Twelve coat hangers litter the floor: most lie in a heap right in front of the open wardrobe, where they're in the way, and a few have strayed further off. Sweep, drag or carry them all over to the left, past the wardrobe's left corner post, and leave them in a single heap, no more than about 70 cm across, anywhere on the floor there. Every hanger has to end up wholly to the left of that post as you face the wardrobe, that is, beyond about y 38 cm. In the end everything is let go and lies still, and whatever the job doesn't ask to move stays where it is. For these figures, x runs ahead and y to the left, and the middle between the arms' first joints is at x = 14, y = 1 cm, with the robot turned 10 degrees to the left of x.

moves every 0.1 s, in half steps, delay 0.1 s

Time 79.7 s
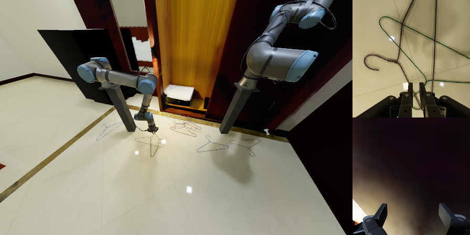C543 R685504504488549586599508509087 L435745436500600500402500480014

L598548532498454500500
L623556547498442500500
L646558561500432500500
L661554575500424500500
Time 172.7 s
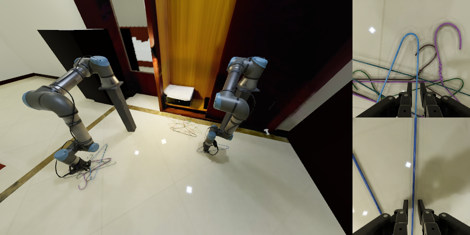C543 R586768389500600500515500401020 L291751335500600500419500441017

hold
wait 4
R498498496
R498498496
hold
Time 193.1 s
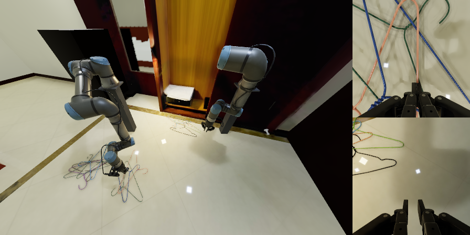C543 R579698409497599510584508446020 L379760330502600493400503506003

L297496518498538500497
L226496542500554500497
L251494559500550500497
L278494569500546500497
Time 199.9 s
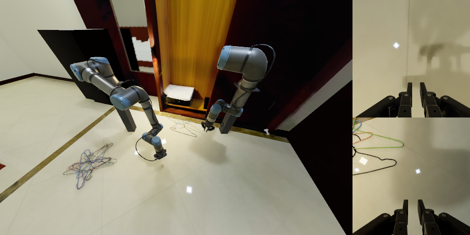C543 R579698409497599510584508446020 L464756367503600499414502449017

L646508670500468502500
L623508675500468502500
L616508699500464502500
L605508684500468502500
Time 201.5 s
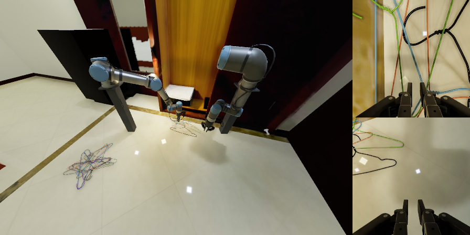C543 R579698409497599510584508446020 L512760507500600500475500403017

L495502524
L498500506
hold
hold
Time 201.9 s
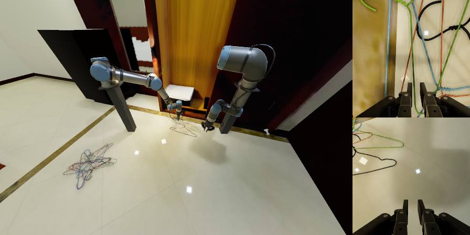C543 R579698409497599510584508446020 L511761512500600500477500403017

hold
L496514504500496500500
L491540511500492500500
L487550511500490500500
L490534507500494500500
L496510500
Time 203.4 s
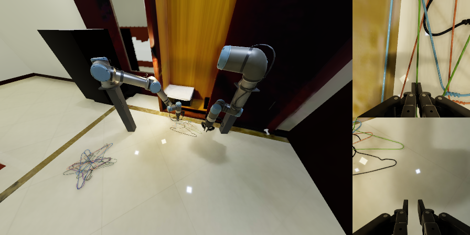C543 R579698409497599510584508446020 L510767513500600500482500402004

L492440466
L498440460
L498464470
L503480488
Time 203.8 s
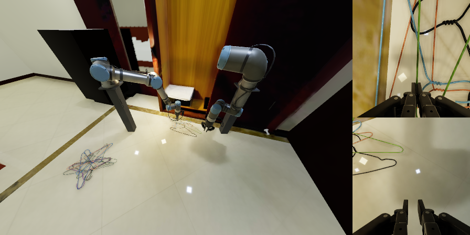C543 R579698409497599510584508446020 L507759508499600500482500402004

L506496502
hold
L504498502
L504498502
L504498502
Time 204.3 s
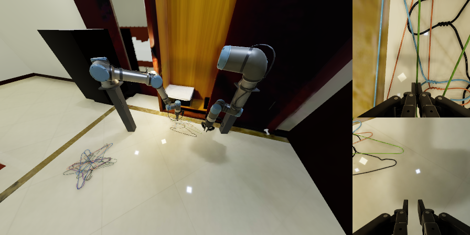C543 R579698409497599510584508446020 L507757507499600500482500402004

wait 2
L502498496500498500496
L499500484500494500496
L498502466500486500496
L495506446500480500496
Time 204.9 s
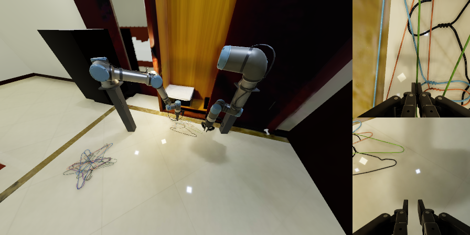C543 R579698409497599510584508446020 L507757505500600500484500401004

L492508430500474498496
L487512417500468498496
L482512407500464500496
L478514399500460500496
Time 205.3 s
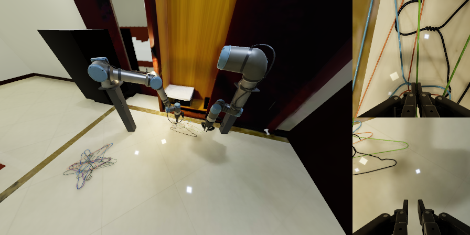C543 R579698409497599510584508446020 L506759493501600500501500400004

L470516394500458502496
L466516392500456500496
L462516392498456502496
L458516396498458500496
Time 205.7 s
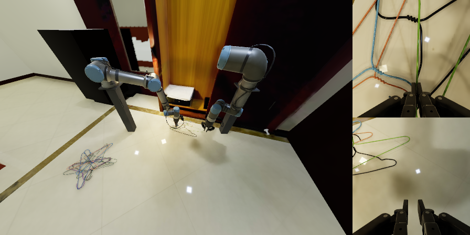C543 R579698409497599510584508446020 L502760475501600500527500404004

L456514402500460502496
L455514411500462502496
L457512420500464502496
L460512432500468500496
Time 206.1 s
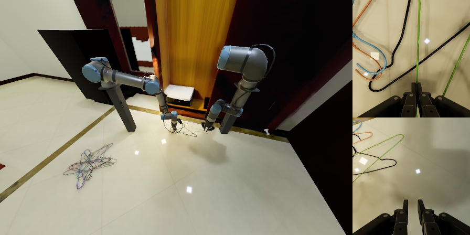C543 R579698409497599510584508446020 L495762458500600500550500414004

L464510442500474502496
L469508456500482502496
L480506473500488502496
L487504487
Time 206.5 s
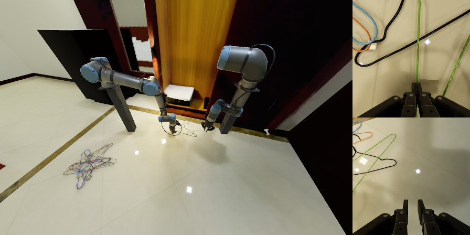C543 R579698409497599510584508446020 L491763449500600500562500422004

L494504496
L494504498
L494504500
L494504500
L494504500
L496502500
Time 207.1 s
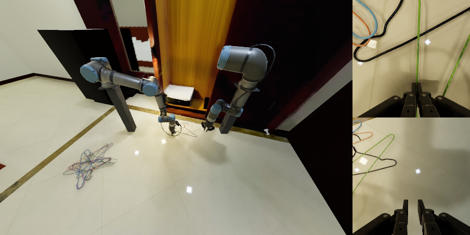C543 R579698409497599510584508446020 L490764448500600500564500423004

hold
hold
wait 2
L500498500500500500515
L500494500500500500515
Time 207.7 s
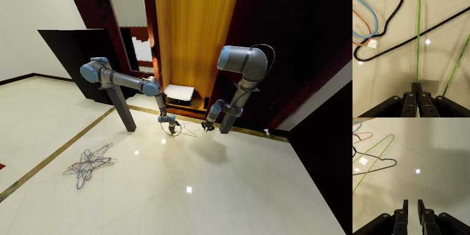C543 R579698409497599510584508446020 L489764448500600500564500423004

L500470506500500500515
L505444514
L507450514
L508476508
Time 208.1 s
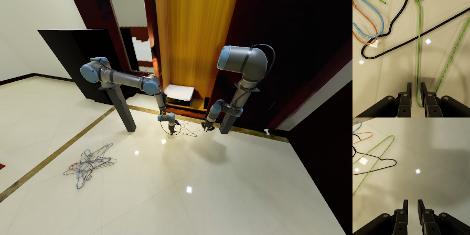C543 R579698409497599510584508446020 L488759449499600500564501423018

L506496502
L506498502
L504498502
L504498502
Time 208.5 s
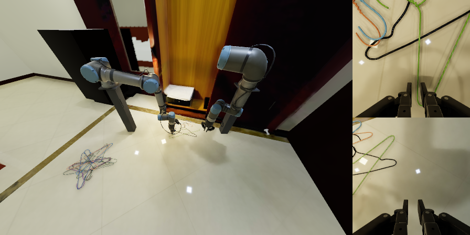C543 R579698409497599510584508446020 L489757449499600500564501423018

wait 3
L504498502500502500500
L509500510500506500500
L515504521500512500500
L522506533500518498500
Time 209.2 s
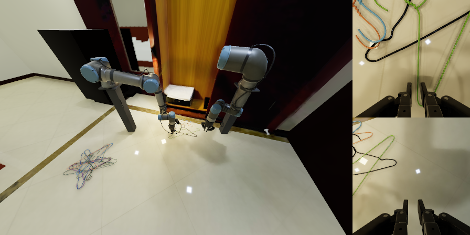C543 R579698409497599510584508446020 L489757450499600500563501423018

L521512543500524500500
L523514553500528500500
L528516562500532500500
L530516570500536500500
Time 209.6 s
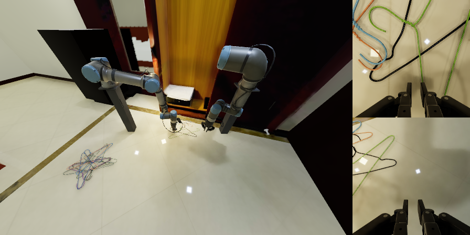C543 R579698409497599510584508446020 L495758459500600500550500413018

L531518576500540500500
L531518582500542500500
L529516588500544500500
L526516593500544502500
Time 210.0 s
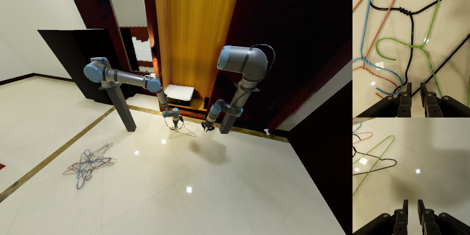C543 R579698409497599510584508446020 L501760471501600500530500405018

L524514597500546502500
L520514597500544502500
L518512597500546500500
L514514593500544500500
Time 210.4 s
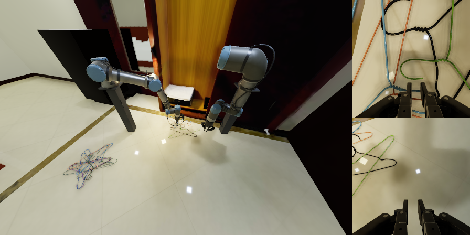C543 R579698409497599510584508446020 L507762490501600500499500400018

L509512590500542500500
L505510584500538502500
L503508578500536502500
L500508570500532502500
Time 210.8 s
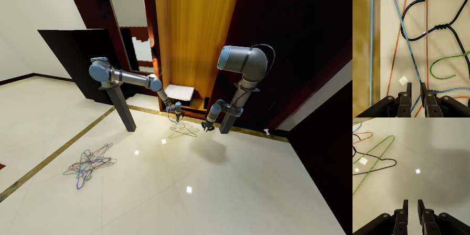C543 R579698409497599510584508446020 L510763507501600500474500404018

L498508560500528502500
L497508548500522502500
L496506536500516502500
L495506520500510500500
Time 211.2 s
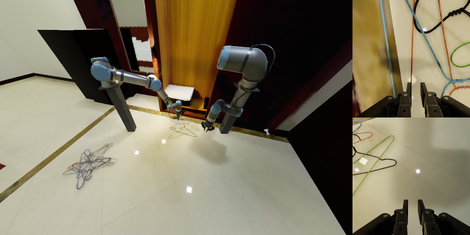C543 R579698409497599510584508446020 L511763517500600500458500409018

L494506508
L496506498
L494506496
L494504496
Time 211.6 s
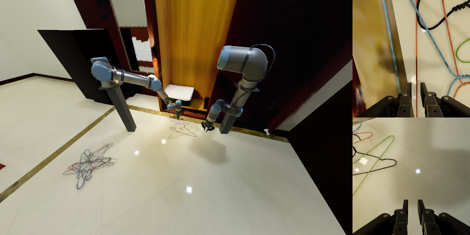C543 R579698409497599510584508446020 L511763520500600500455501411018

L496504496
L498502498
hold
hold
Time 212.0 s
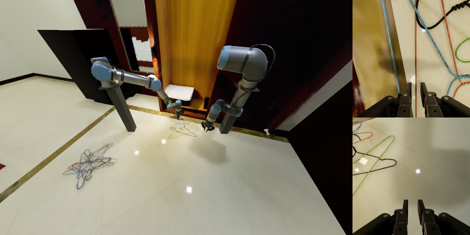C543 R579698409497599510584508446020 L510764519500600500455500411018

hold
L498504498500498500500
L498506498
L500506500500496500500
L502504500500496500500
L502506500
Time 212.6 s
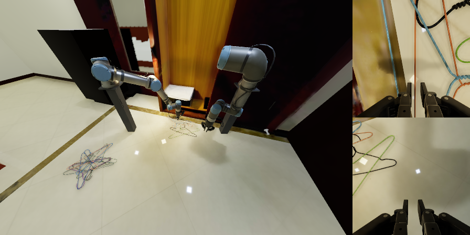C543 R579698409497599510584508446020 L510765519500600500456500410018

L500504500500496500500
L502504500
L500504500
L502504500
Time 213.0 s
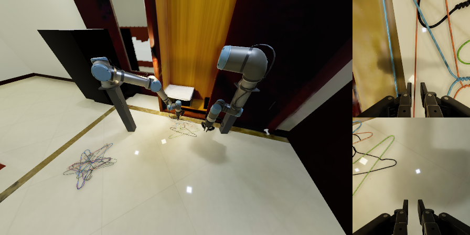C543 R579698409497599510584508446020 L510766519500600500458500409018

L500506500
L502504500
L502504500
L500504500
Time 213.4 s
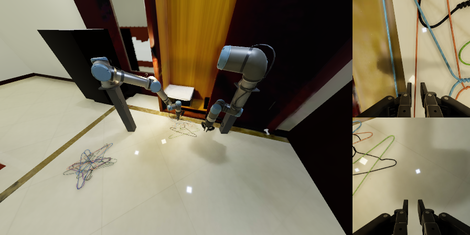C543 R579698409497599510584508446020 L510766519500600500458500409018

L500506500
L500504500
L502504500
hold
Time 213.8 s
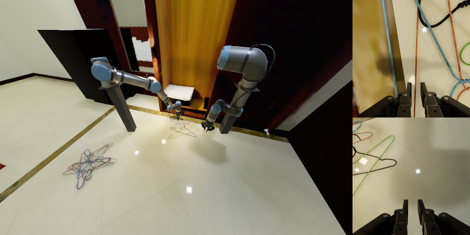C543 R579698409497599510584508446020 L510767519500600500458500409018

hold
hold
L500502500
hold
hold
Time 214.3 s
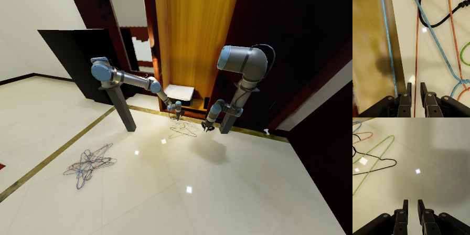C543 R579698409497599510584508446020 L510768519500600500458500409018

hold
hold
L500502500
hold
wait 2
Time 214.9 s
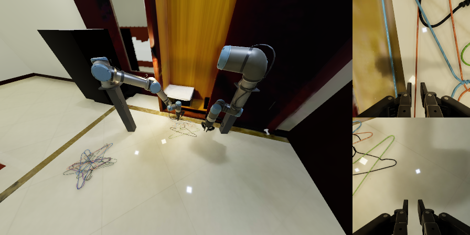C543 R579698409497599510584508446020 L510768519500600500458500409018

L500502500
hold
hold
L500502500
hold
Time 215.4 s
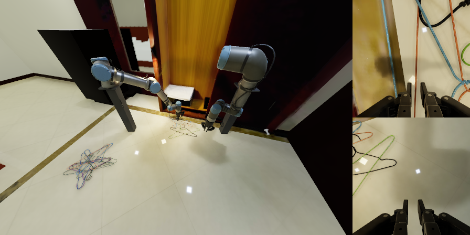C543 R579698409497599510584508446020 L510768519500600500458500409018

hold
L500502500
hold
hold
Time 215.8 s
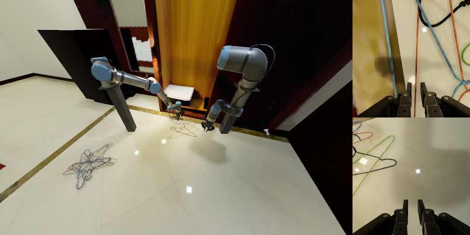C543 R579698409497599510584508446020 L510769519500600500458500409018

hold
L500502500
hold
hold
L500500500
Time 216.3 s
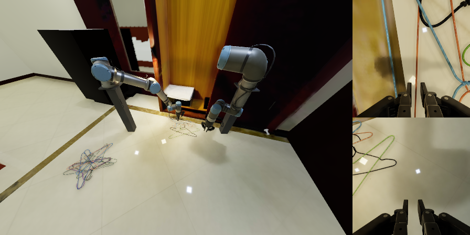C543 R579698409497599510584508446020 L510769519500600500458500409018

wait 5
L500498500
hold
hold
hold
hold
